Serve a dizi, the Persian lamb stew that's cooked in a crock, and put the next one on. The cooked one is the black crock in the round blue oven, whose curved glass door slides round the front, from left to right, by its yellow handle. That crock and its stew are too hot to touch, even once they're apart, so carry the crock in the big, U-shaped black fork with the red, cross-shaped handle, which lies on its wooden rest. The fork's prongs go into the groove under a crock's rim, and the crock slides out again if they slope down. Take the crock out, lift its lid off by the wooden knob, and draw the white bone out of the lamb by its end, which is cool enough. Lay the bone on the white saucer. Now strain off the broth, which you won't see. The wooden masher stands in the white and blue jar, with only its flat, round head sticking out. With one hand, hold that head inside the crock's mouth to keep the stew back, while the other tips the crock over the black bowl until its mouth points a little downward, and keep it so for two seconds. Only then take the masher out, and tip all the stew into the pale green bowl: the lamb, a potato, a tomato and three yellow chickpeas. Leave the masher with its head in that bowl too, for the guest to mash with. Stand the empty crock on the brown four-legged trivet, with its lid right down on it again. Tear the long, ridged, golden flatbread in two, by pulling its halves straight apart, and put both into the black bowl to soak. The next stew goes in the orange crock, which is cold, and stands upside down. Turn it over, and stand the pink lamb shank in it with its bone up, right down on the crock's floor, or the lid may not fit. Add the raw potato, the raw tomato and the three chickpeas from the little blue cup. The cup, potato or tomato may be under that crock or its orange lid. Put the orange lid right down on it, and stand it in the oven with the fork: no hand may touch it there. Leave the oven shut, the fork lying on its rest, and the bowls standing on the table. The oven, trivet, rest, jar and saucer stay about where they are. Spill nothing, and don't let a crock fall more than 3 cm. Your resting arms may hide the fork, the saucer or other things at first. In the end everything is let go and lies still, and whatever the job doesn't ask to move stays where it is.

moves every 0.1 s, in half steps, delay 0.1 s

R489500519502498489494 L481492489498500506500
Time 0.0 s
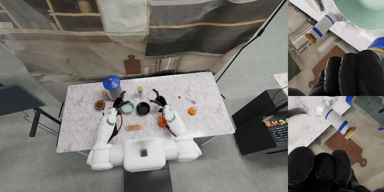C562 R508811407402506516483485403098e574788291 L451815405594517531466523591096e406787276

R478500536503496478494 L462484477498500511500
R467494552505492472494 L434474465497500519493
R462494559504490469500 L418470457492500526493
R462494566505492467493 L398466465490498532491
R461494565506492466495 L390466474492500536495
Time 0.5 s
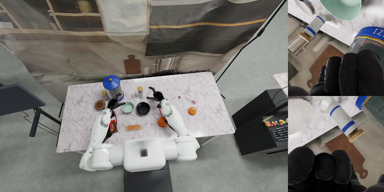C562 R501811420406531512485492401085e571786304 L434810397589535529462522590085e395780271

R460496562506490466493 L385472492492500540491
R462494563505490467500 L383478508490498544493
R466496557505492472500 L386482529491498542491
R470496552504494473500 L388486545491500542493
R484500528501496484500 L398500561489500541491
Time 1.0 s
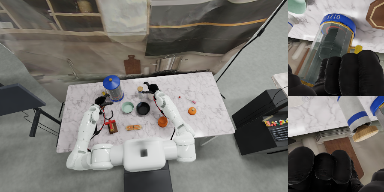C562 R493811434417556507491499400078e565781320 L406806399569568524455515588068e383769276

R493496510 L408504575490500539494
L427510583492500533494
L441514590494498527500
L461514575494498520500
L472510559495500514500
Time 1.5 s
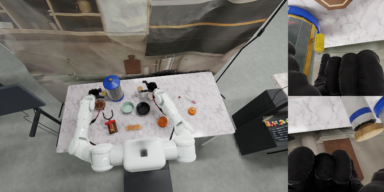C562 R492811435418557506492500400078e564779323 L388810418546587519451508587057e384765294

L486504531498500506500
L497500512
hold
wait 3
R487508501 L514518505
R476518500 L527534506
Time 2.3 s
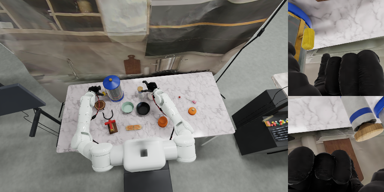C562 R491812435419558506492500400078e562779324 L386811422544588518451506587057e387765300

R466520501 L538542494
R467522502 L536540479
R469520503 L535526456502502494500
R468522500 L535512437504502491500
R480510501502502501460 L534508432506498492500
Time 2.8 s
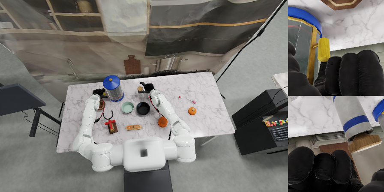C562 R484817436418558506492500400078e557779325 L395818416547586520451507587057e387769294

R491502499502502501460 L544508435504496493500
R497498501500502500460 L556506446501490496500
R498500499500500500460 L561504452499486497500
R497500498500500500460 L574504463498486499500
R497500498500500500460 L578504471498486499500
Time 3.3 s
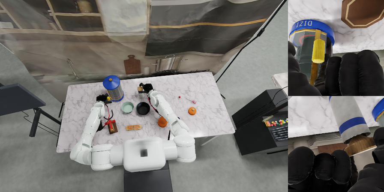C562 R482817436418557507492501400049e556779326 L407818404546584528442506581057e387772283

R498478499 L586504481499494497500
R498456499 L586504488
R497434501 L582504500
R499422502 L583502510
R499414504 L579500522
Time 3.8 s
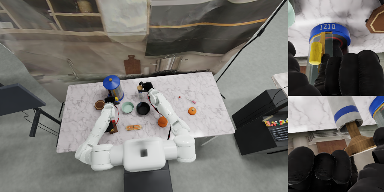C562 R482807435419558506492500400049e558779326 L426819403546584529439506579057e394777286

R499412504 L574502533
R499414502 L565502544500500500500
R499414502 L560502550503498502500
R499424502 L551504556508490506500
R501432503 L549506560512486508500
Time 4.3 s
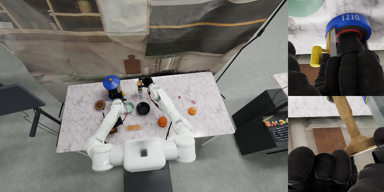C562 R482788435419558507492500400049e561776328 L440819415542584534435502576057e405781298

R501460503 L543506558510486510500
R501482503 L539504556509488508500
L532502531505496503500
L529502507e524506504
L526500498499506497500e512506496
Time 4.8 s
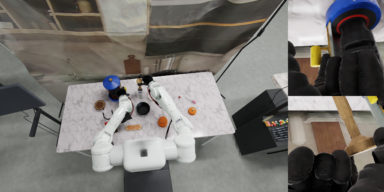C562 R482783435419558507492501400049e562775330 L442820425531584544427491568057e416782307

L527500496499506497500
L527500496499506497500
L527500496499506497500
L527500496499506497500
L527500496499506497500
R522500486497500491490 L514488490499506497500
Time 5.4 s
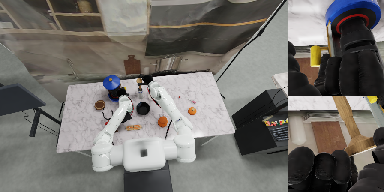C562 R482783436419558507492501400049e563774330 L442820425531584544427491568057e416782306

R546502471494498481490 L503478485499506497500
R570502458494498469490 L498460464501508498500
R581504449491498463490 L489452444501506498500
R584502444493496461490 L464470422508518498500e438510407
R584498444493496461490 L436492408513528499500e420504368
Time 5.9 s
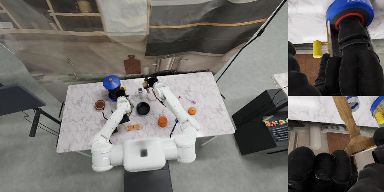C562 R500785425437577501492494400049e577770327 L442810416538582544435490575057e406780295

R586498445493496461490 L409514395512528501495
R585498446493496461490 L410510398513530502495
R585500446493496461490 L410510398513530502500
R585500446493496461490 L410510398513530502500
R588500446491496460490 L410512398511530502500
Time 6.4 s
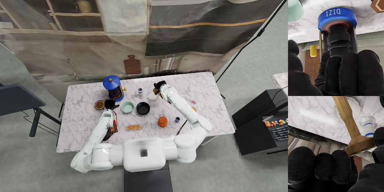C562 R523786410467594492491488401049e592760323 L421811391551575542458479588052e386770266

R588500446491496460490 L410514398511530502500
R586502448493496461490 L409514399511530502495
R586504448493496461490 L407516398511530502495
R573502453492498466490 L412516402511528502500
R559502463493498471490 L414518406509528504500
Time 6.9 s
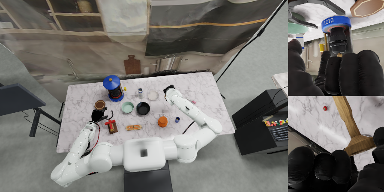C562 R545787397500599483489483402049e602752318 L401812367562570536484466593047e374750251

R530500481497498486490 L430514426506522502500
R511500495 L442510443503514502500
Re504488501 L469504471502508501500
Re504488501 L487504491
hold
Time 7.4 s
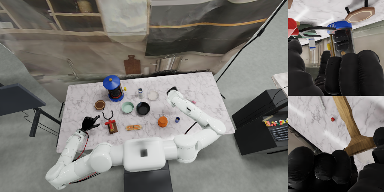C562 R549787394506598482488483402049e605749316 L390814355566569531496463593047e373744249

hold
hold
L518500495500488500500
L534500489500474500500
L554506481499466497500
L561508481501462498500
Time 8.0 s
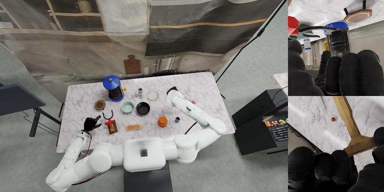C562 R549787394506598482489483402049e605748317 L395815354559570541482462591047e376746244

L550520490501476498500
L536532498499492497500
L519538508
L518542510
L518542510
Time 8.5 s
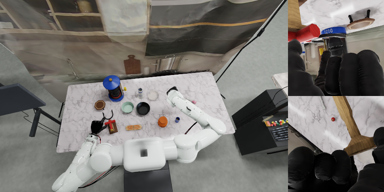C562 R549787394506598482489483402049e605748317 L403822354555569547472462588047e381752238

L518540510
L510522507501500498460
L504506505501500498460
L502500501500500500483
L503500499498500499483
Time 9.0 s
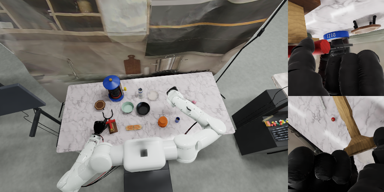C562 R549787394506598482489483402049e605748317 L406827355555569547472462588021e384758240

L503500499498500499483
hold
L499484502
L499468504
L498458506
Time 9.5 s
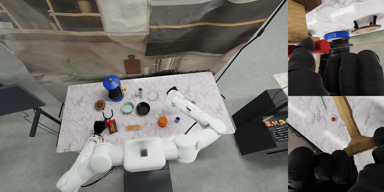C562 R549787394506598482489483402049e605748317 L407825355556569546472463589021e383756240

L498458506
L498474503
L499490502
hold
hold
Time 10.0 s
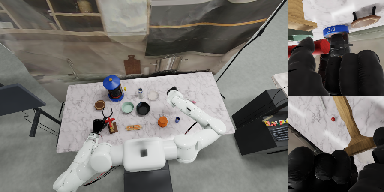C562 R549787394506598482489483402049e605748317 L407820356556569546472463589021e381754240

hold
L510500524500502500490
L525502548500504500490
L543500582504510498490
L557500604503514495490
L554500616502512497490
L548498617504512498490
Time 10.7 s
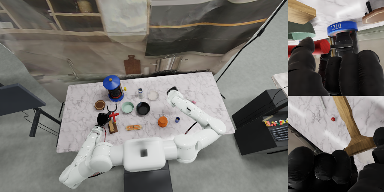C562 R549787394506598482489483402049e605748317 L417822375560568541479464591021e383765252

L524498603504508498490
L503498592
L490500575
L489500565
L493500539
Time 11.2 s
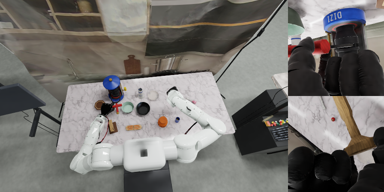C562 R549787394506598482489483402049e605748317 L418823396562567540482463591021e388775268

L497498515
hold
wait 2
R488524504502496494490 L502500516498502499490
R478550507505492489490 L501498530
R459588506505488482490 L496496541
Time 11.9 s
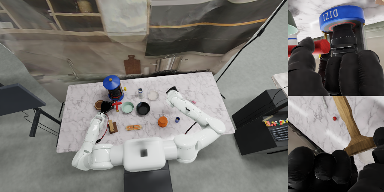C562 R548789396510598485489486402049e603750318 L418823399563567539482464591021e390776273

R453612509507486476490 L494496542
R441628506505484475490 L491498542
R445630506506484473490 L491498542
R445630506506484473490 L491498542
R447630507506484473490 L491496542
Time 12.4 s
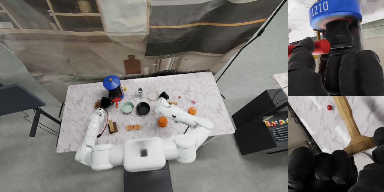C562 R536815400532595497500497400049e591762323 L416823409563567539482464591021e392777282

R459616504503488478490 L492496543
R476602500501492484490 L492496543
R491574499501496491490 L496490527
R498558496 L499484509503500499490
R499530497 L502482501506502499490
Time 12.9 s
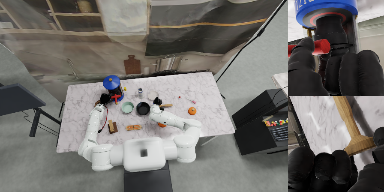C562 R528840402545589504508500400049e578772325 L414822417563568539482464591020e395777290

R501512496 L500478500507500500490
R499502497 L500484500
R499502497 L499490502
R499502497 L499494502
R499502497 L499494502
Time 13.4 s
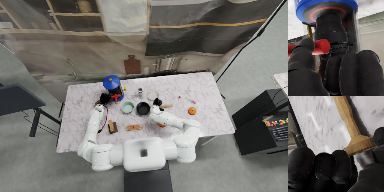C562 R528841402546589504508500400049e577773325 L415820417563566541483461590020e394777289

L499494502
L499494502
L498494503
L499496502
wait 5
R500500500500500500525 L502498482
R502498501500500500525 L509500462
R503498499500500500518 L512508447501500498490
L514510444
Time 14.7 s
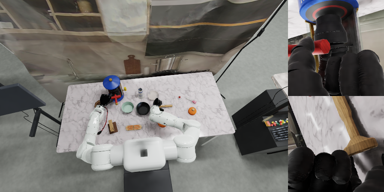C562 R529841402545589504508500400067e578772324 L416819411563565542482460590020e392777283

R502474501 L514504437
R501452503 L516498431
R492420504501498506500 L518496423
R484404502500496510500 L522494418
R467394495501492520500 L534492422500508500490
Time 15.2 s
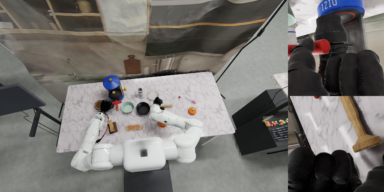C562 R528829400543590502509498400067e582769325 L420817395563565543481459589020e387774269

R453394487499488530500 L545490427500514500490
R440398481496484538492 L559490438497522501490
R431402480495482543492 L569490448497526501490
R428404478496480545492 L578490454500530500490
R433406478496482545500 L581494456498530499490
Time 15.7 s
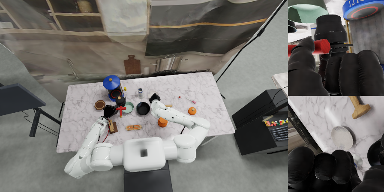C562 R514808395514599500522497403061e589764324 L433813382569565532496459591020e384769262

R435410475496482545495 L580494457497530501490
R435412475496482545500 L580490460499530502490
R431418477495484543495e498510492 L570492465500528500490
R424424480495484540500e484520499 L558494472500524500490
R412446486495488533500 L532498485500512500490
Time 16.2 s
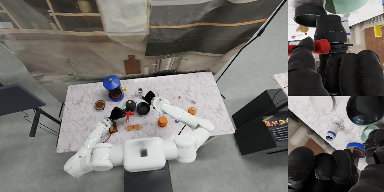C562 R493786387471595491540504408050e590763322 L452811371575565512521459589020e382768263

R410464497498492525500 L512500493
R408488503498494513500 L502504497
R412506508 L501504498
R424512509 L501504498
R437512508 L501504498
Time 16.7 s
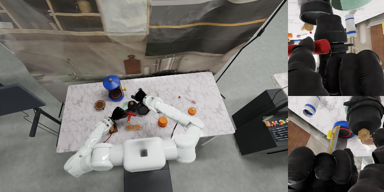C562 R471783387461591488543507410050e578769328 L454810371575565512522459588020e382768264

R467508506 L501504498
R491504503 L501504498
R501500506
R501498503
R501498503
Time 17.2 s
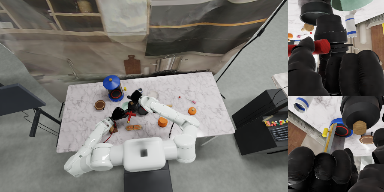C562 R467784388461591488543507410050e573770330 L454811371575565511522459589020e382768264

R501498503
R501498503
R501498503
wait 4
R497514501
R493528500
R491538496
R490538493
R492538494
R492538494499500502500
